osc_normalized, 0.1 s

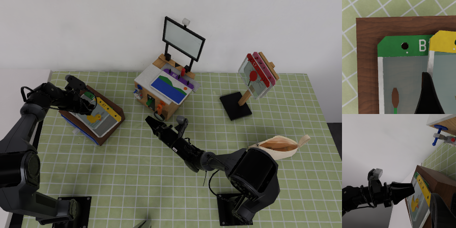R 303 23 156, 69 72 -4, 19 -24 -95, 14. L 383 271 123, 38 -36 -85, -57 -82 9, 30. Camera -9 4 851, 44 -8 -90, -2 -100 7

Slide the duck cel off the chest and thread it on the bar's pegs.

[-0.038, 0.102, -0.047, 0.056, 0.054, -0.026, 0.73, -0.004, -0.004, 0.001, 0.000, 0.000, 0.000, 0.39]
